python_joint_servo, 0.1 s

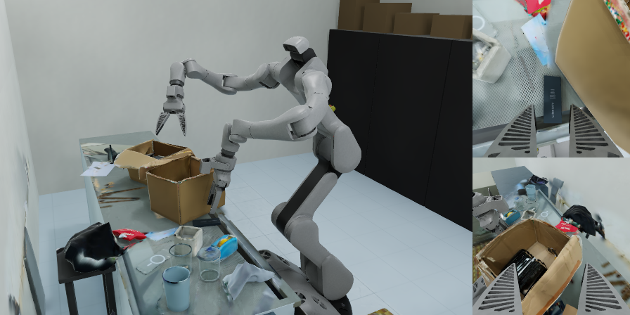R joints -18 -67 -14 -113 27 -57 71, 539 -200 323, 29 60 -74, 91 -42 1, 118. L joints -22 60 97 -124 -135 24 63, 450 121 86, 26 -10 -96, -14 -99 7, 63. Base. Camera 920 1648 885, -33 -88 -34, -93 36 0
right.servo_j([-0.315, -1.166, -0.243, -1.976, 0.474, -0.989, 1.244])
right.gripper.move(0.118)
left.servo_j([-0.379, 1.049, 1.688, -2.165, -2.354, 0.422, 1.102])
left.gripper.move(0.063)
base.move(0.000, 0.000, 0.000)

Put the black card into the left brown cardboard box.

left.servo_j([-0.372, 1.040, 1.692, -2.147, -2.335, 0.418, 1.092])
left.gripper.move(0.065)
